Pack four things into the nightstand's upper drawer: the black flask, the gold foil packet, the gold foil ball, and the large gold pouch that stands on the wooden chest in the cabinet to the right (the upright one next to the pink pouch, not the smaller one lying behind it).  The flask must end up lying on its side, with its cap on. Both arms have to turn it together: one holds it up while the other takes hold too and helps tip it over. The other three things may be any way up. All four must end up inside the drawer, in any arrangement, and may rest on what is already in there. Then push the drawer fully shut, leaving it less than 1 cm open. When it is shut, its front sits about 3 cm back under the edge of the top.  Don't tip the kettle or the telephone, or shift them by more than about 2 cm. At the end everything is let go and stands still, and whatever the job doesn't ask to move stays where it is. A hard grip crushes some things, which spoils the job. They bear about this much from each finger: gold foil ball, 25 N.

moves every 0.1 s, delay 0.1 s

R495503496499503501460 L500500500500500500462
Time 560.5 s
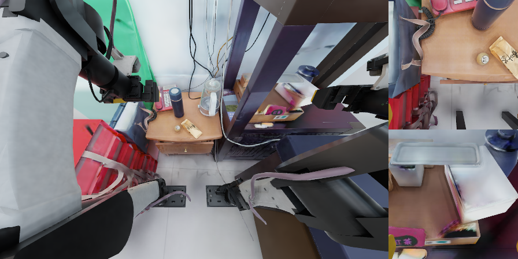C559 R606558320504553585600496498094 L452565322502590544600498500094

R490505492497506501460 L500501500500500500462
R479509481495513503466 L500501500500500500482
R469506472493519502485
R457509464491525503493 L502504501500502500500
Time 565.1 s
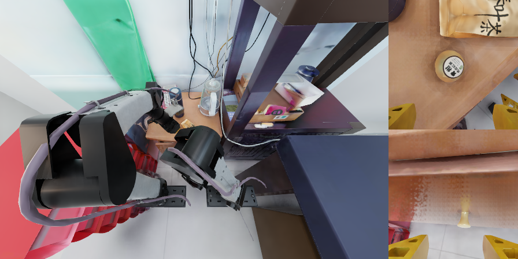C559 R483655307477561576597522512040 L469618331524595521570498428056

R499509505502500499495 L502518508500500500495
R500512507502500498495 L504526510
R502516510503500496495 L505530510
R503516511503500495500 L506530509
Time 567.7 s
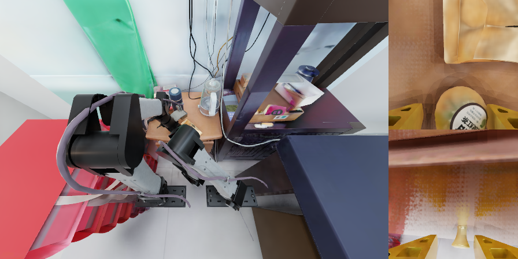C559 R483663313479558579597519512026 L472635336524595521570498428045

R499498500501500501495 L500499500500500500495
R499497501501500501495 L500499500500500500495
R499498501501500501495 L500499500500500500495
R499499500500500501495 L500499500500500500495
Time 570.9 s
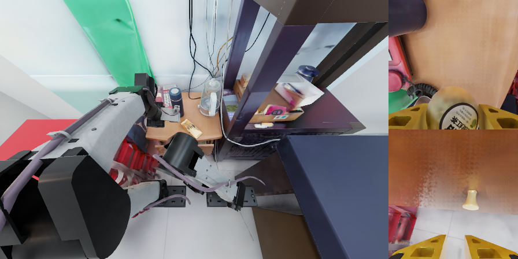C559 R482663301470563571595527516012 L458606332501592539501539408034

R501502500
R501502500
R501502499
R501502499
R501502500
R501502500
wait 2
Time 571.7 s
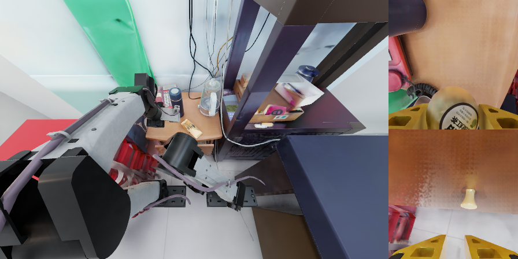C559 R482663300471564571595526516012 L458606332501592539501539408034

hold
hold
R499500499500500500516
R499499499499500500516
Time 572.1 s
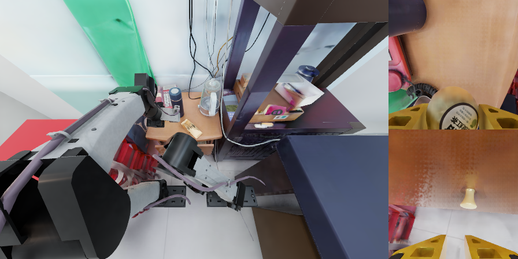C559 R482663300471564571595526516016 L458606332501592539501539408034

R500498499500500500508
R499496499
R499488498499501501500
R499480496499501500500
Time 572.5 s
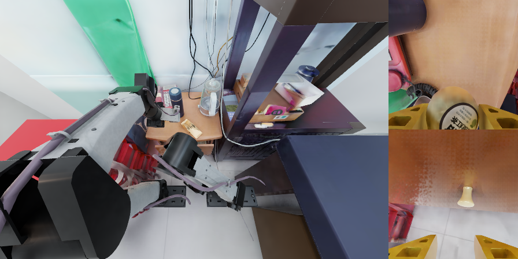C559 R483664300472565571596524516027 L458606332501592539501539408034

R497466497497502500500
R495457498495503501500
R494448501493505502500
R493447503491506502500
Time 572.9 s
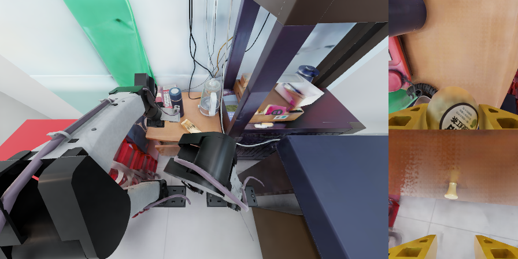C559 R488657297482574565598512513027 L458606332501592539501539408034

R490451510490506503500
R491455517489507503500
R501468524488506501500
R507477529487505500500
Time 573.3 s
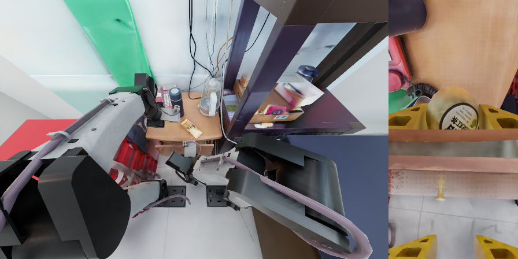C559 R491644299494583555600504504027 L458606332501592539501539408034

R510486531487502498500
R510491530487500498500
R505500524489498499500
R503509518489497499500
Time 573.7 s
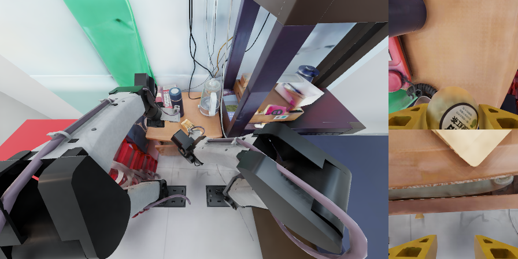C559 R498641308503590543600499495027 L458606332501592539501539408034

R498516509491496500500
R495518505493497501500
R493515499495498503500
R493512494496499503500
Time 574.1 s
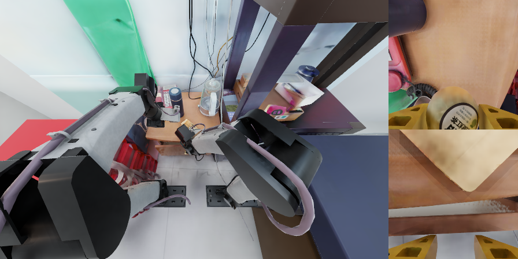C559 R499648310505594533600496498027 L458606332501592539501539408034

R495507483495500503500
R497506471493500502500
R498504461489501502500
R496500457487502503500
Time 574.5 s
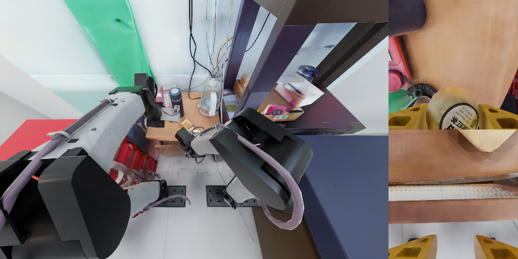C559 R499651304505596527600495500027 L458606332501592539501539408034

R493495461487503505500
R491495463487503505500
R492495468490503505500
R492496473492503505500
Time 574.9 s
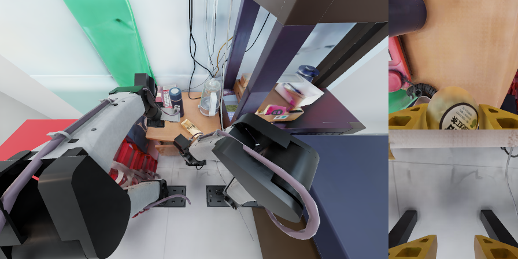C559 R500651292506599513600494501027 L458606332501592539501539408034

R494495481495503505500
R495496486496503504500
R496496490498502503500
R496496493499502503500
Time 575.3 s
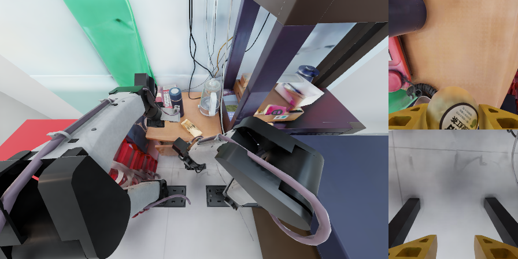C559 R499651287504600507600496499027 L458606332501592539501539408034

R497496495
R497496496
R497496497
R497495497
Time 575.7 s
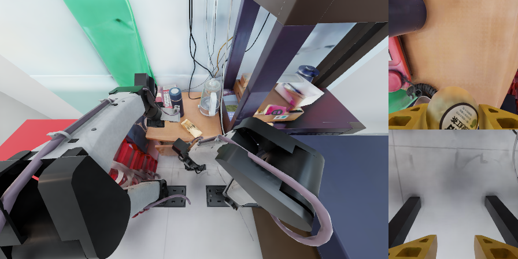C559 R499651286503600507600497499028 L458606332501592539501539408034

R498496497
R499498497
hold
hold
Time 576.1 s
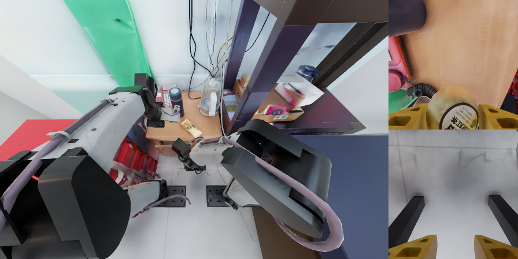C559 R498650285501600507600499498028 L458606332501592539501539408034

hold
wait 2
R498501503503499500500
R496503505506499502500
R491506512515499504500
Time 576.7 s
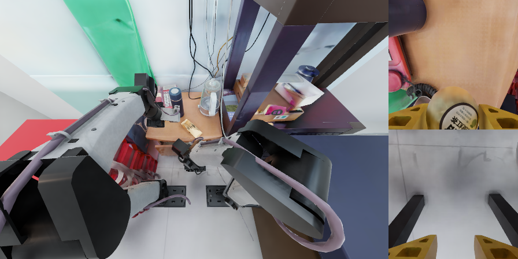C559 R497650285501600507600500498028 L458606332501592539501539408034

R490508517522499506500
R490509521527499506500
R493509523530501505500
R494511524531501503500
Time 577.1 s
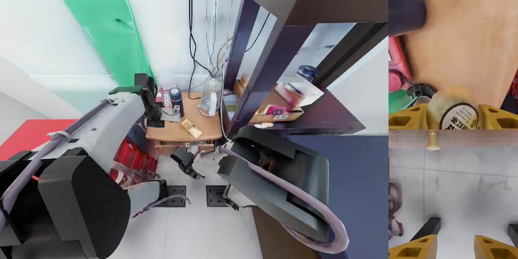C559 R490653290486594531599514504028 L458606332501592539501539408034

R499515523531503501500
R503516523529504499500
R506515523528504498500
R508515523524505496500
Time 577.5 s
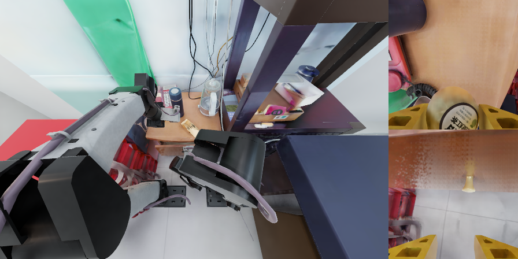C559 R482656297473576559596526511028 L458606332501592539501539408034

R509516522520505493500
R508514522516504492500
R502511523514504493500
R502509522510503494500
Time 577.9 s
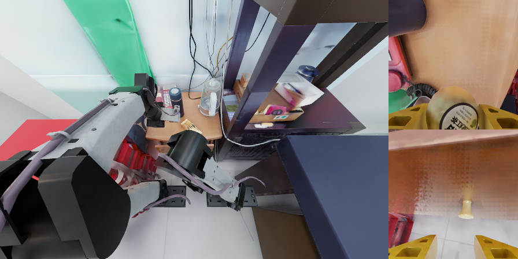C559 R482660303474563574596525513028 L458606332501592539501539408034

R503508519508503495500
R506506516505503495500
R507506513504502495500
R506504511503502496500
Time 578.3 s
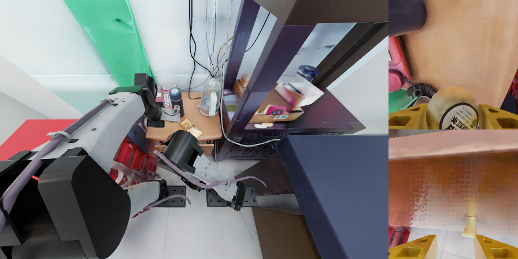C559 R481662307475559577596523514028 L458606332501592539501539408034

R506505508502502496500
R505504507502502497500
R505504506502502497500
R505504506502502497500
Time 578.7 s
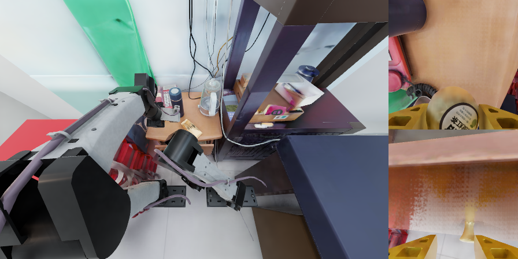C559 R481662307476558578597521514028 L458606332501592539501539408034

R505504506502502497500
R504503506501502498500
R503502505501502498500
R503502505
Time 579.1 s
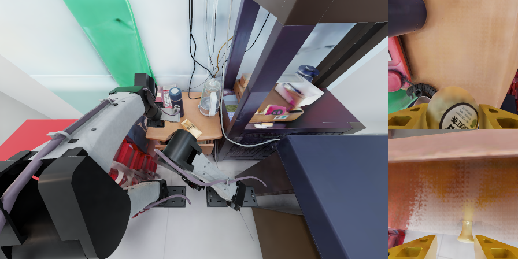C559 R482663308477558578597520514028 L458606332501592539501539408034

R503502503
R503502501
hold
R499499497
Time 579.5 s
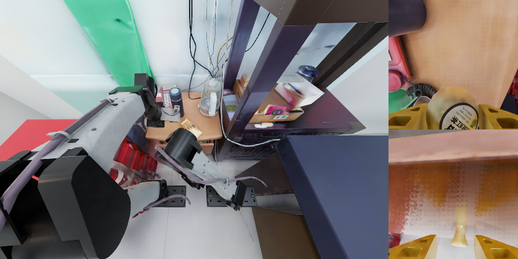C559 R483663310479557579598519512028 L458606332501592539501539408034

R499499497
R498499497
R498499498
R498498499
R498498499
R498498499
R498498500
R497498500500500502495
R498498501500500502495
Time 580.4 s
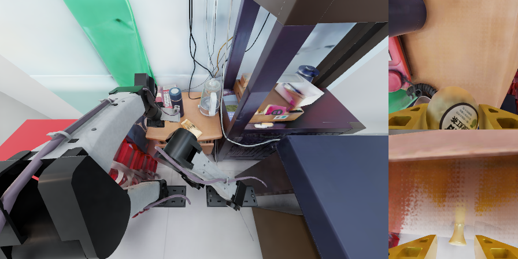C559 R483664310480558579598518512027 L458606332501592539501539408034

R498498502500500501494
R498498503500500501494
R498498503500500501494
R499498503500500501494
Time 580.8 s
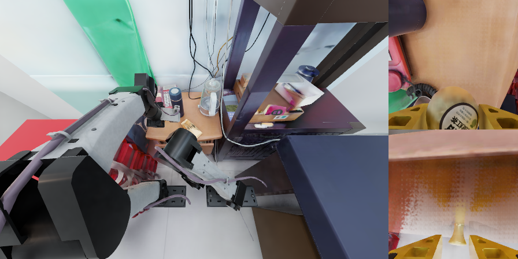C559 R483664310480558579598518512018 L458606332501592539501539408034

R499498502500500501494
R498498502500499502494
R497498499499498503495
R496498496498498503495
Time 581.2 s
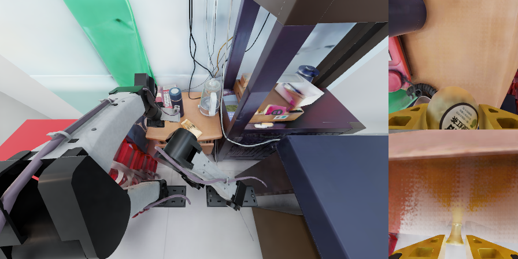C559 R483664310481558579598517511014 L458606332501592539501539408034

R495498490495496505495
R496498485493495506507
R496498479491494506500
R496499476491494507500
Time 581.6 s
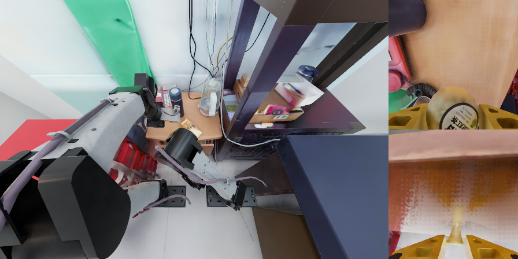C559 R484664308478560577597519513013 L458606332501592539501539408034

R494500479493496506507
R497501482495498504500
R498499487497500503500
R500500500500500500507
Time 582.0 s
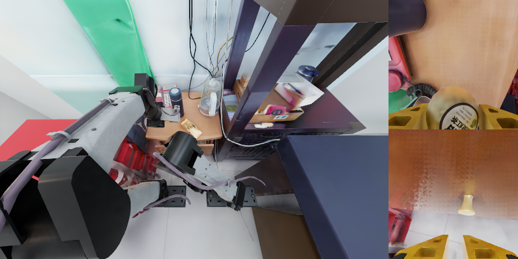C559 R482664302472563572596524517009 L458606332501592539501539408034

R500500500500500500500
hold
R500500500500500500507
hold
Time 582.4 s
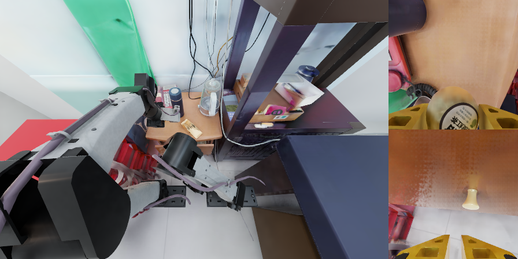C559 R481664301471564572596524517007 L458606332501592539501539408034

hold
R501500501500500500507
hold
hold
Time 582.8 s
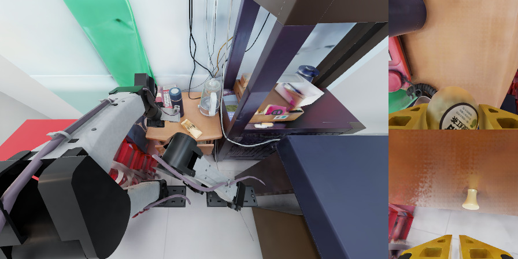C559 R481663301471564572596524517003 L458606332501592539501539408034

R500500500500500500507
hold
hold
R501501500500500500507
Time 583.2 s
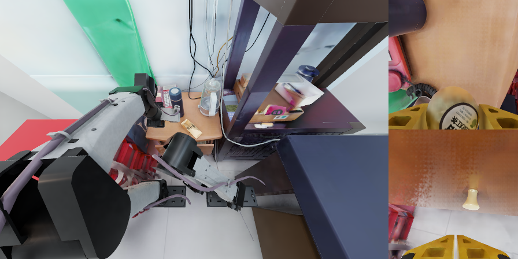C559 R481663301471563572595524517000 L458606332501592539501539408034

hold
hold
R502502499
R502502499
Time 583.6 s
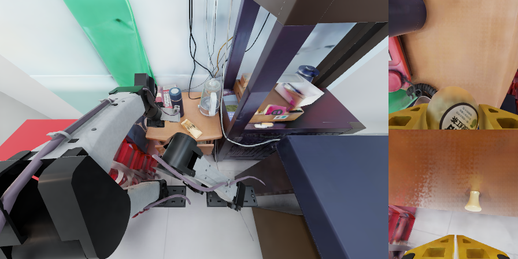C559 R481663301470563572595525517000 L458606332501592539501539408034

R502502499499500499532
R502502500499500499532
R502501502501501498517
R503501504502502498500
R503499510505504498500
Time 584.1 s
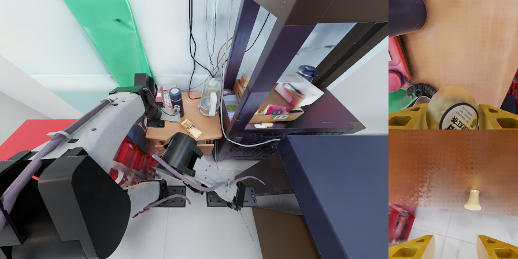C559 R481663301471563572595525518031 L458606332501592539501539408034

R505499515507506497500
R505498518508507497500
R505497520508507497500
R504497518506506498500
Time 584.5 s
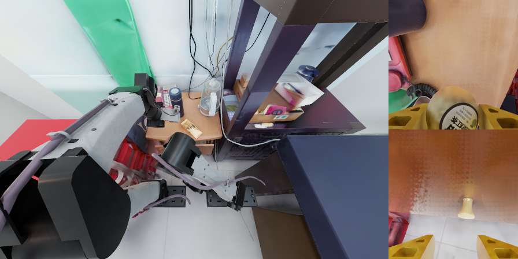C559 R482664304474561575596521515031 L458606332501592539501539408034

R504498516505504498500
R503499513503503499500
R503500510502502498500
R501500507
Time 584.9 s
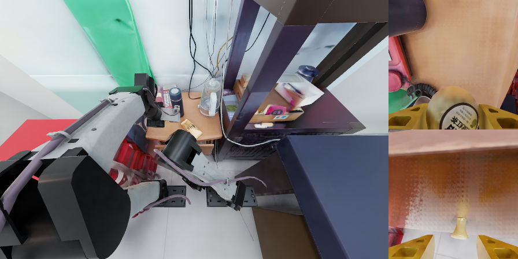C559 R483663307478558578597520513031 L458606332501592539501539408034

R500500504
R500500504
R500500503
R500500503
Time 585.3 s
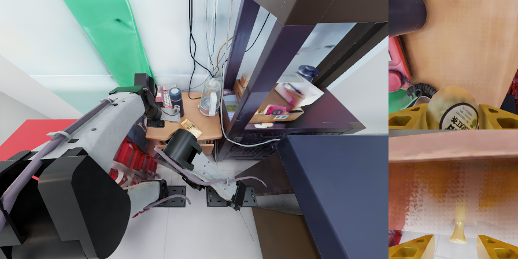C559 R483663308478558578597519513031 L458606332501592539501539408034

R500500503
R501500502
R502500502
hold
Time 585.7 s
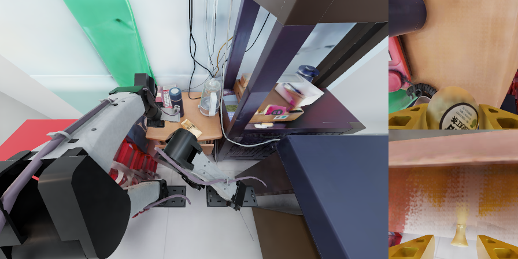C559 R483663309478558579597519513031 L458606332501592539501539408034

hold
hold
hold
R500501501500500500495
R500502502500500500495
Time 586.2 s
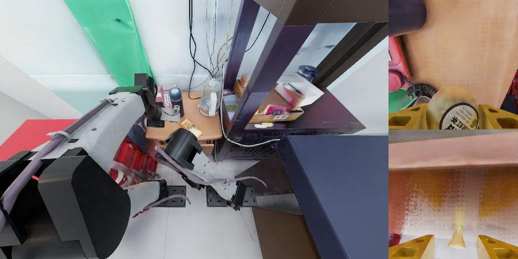C559 R483663309479558579598518512031 L458606332501592539501539408034

R500502503500500501492
R499501502500500501492
R498500501500499501492
R497499500500499501492
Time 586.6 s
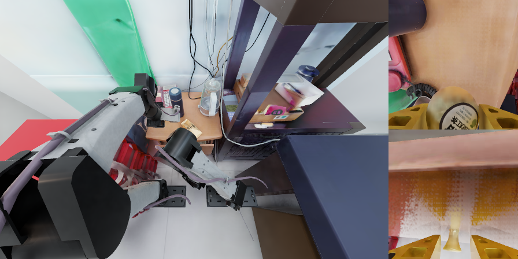C559 R484664310480558579598518511020 L458606332501592539501539408034

R498500499500499501492
R499500499500499501493
R500500499500500500494
R500500499500500500495
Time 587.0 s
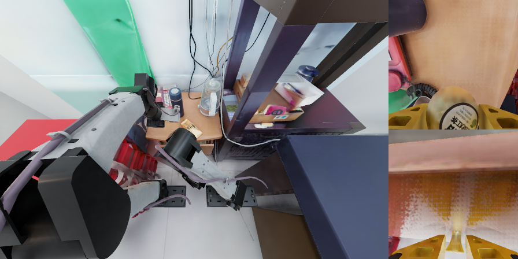C559 R483664310479557579598519512014 L458606332501592539501539408034

R500500499500500500495
R500500499500500500506
R499500497499499501490
R499500495498499501490
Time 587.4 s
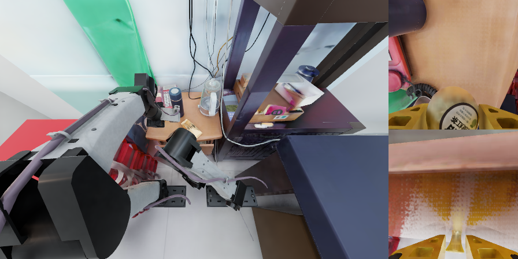C559 R483664310479557579598519512014 L458606332501592539501539408034

R498500489495497503490
R498500484493496504490
R498500478491495505490
R498500473489494506490
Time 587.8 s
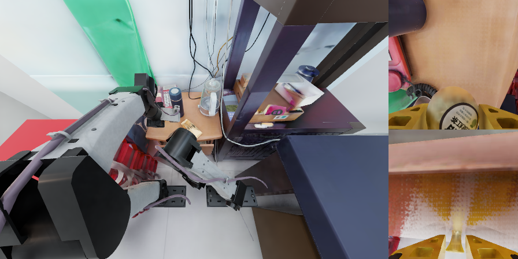C559 R483664309479558579597519512014 L458606332501592539501539408034

R498500471490494505490
R498500472492495505490
R498499477494497504490
R499499481494497503490
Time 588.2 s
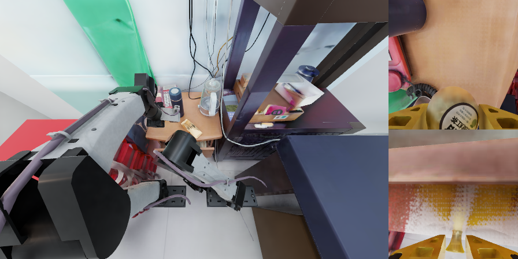C559 R483664304475561575596522514014 L458606332501592539501539408034

R498499486495498503490
R498499488496498503490
R498499489496498503490
R499499489496498503490
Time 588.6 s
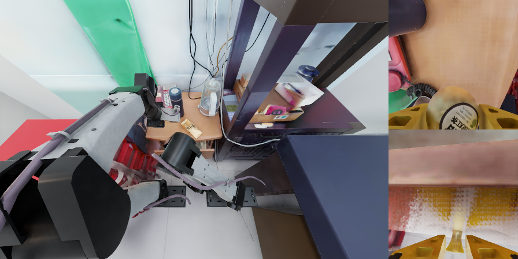C559 R483664302475562574596522514014 L458606332501592539501539408034

R499499490496498503490
R499499490496498503490
R499499491496498503490
R499499494497499502490
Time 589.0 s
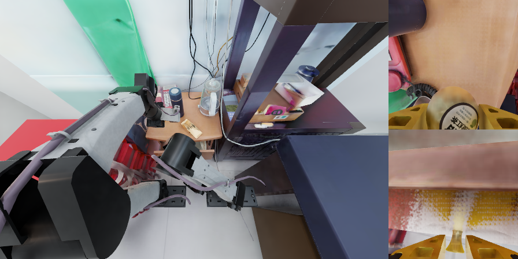C559 R483664301473563573596524515014 L458606332501592539501539408034

R499499497
hold
hold
hold
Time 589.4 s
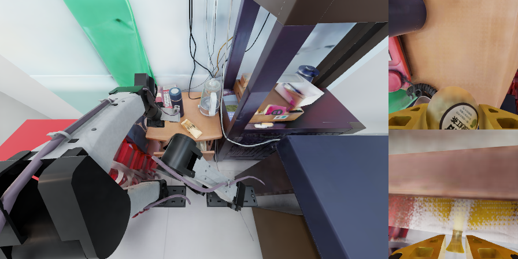C559 R483664299472565571596525515014 L458606332501592539501539408034

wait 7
R499499501501500500515
R499499501501500500515
R499499501501500500512
R499499503
R499497501
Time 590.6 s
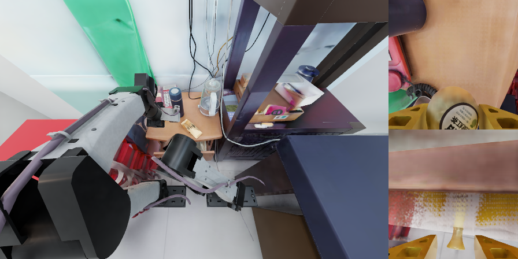C559 R483664299471565571595526515028 L458606332501592539501539408034

R499495499
R500490496500500498500
R503486494499501497500
R505478495496503496500
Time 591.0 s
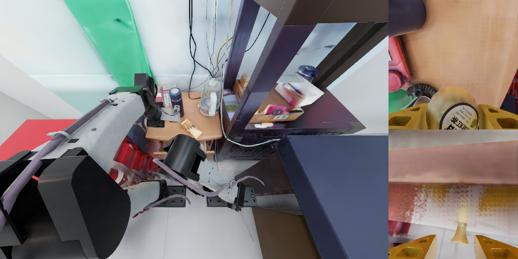C559 R483662297472567569596524516028 L458606332501592539501539408034

R506473496494504495500
R504467498493505496500
R502466498491505497500
R498464501490505498500
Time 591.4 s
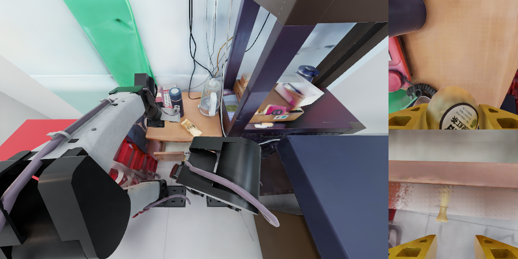C559 R490655293484577562599511511028 L458606332501592539501539408034

R493461505490505500500
R495461510490506500500
R498462512490505499500
R501470521490504499500
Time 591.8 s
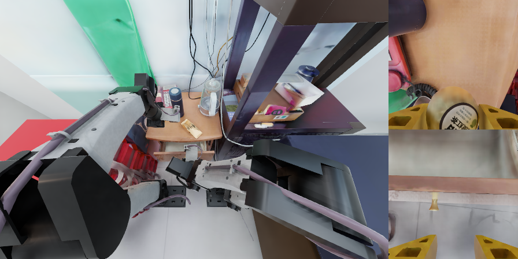C559 R493643292494585552600504504028 L458606332501592539501539408034

R503477529490503498500
R507488535490500496500
R508495538490498496500
R507506533489496495500
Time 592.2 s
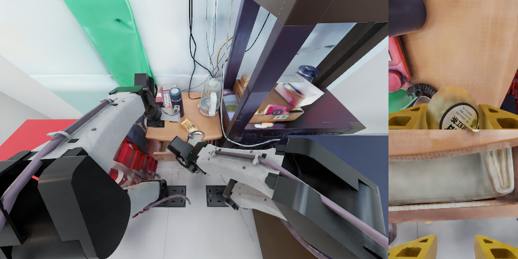C559 R496636301500590543600503495028 L458606332501592539501539408034

R504512527489495496500
R500513518491494497500
R498511514494495499500
R496506511497496500500
